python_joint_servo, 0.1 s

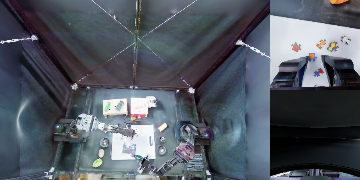R joints 47 40 16 -86 69 143, -189 -23 20, 53 78 -34, -83 56 -1, 0. L joints -5 27 3 10 61 -112, -16 23 31, 15 0 -99, 19 -98 3, 25. Camera -205 19 1252, 44 -2 -90, 2 -100 4
right.servo_j([0.823, 0.695, 0.275, -1.492, 1.207, 2.495])
right.gripper.move(0.000)
left.servo_j([-0.090, 0.475, 0.049, 0.171, 1.066, -1.957])
left.gripper.move(0.025)

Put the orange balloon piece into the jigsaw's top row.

right.servo_j([0.824, 0.699, 0.277, -1.483, 1.201, 2.495])
left.servo_j([-0.090, 0.479, 0.053, 0.172, 1.061, -1.957])
left.gripper.move(0.024)
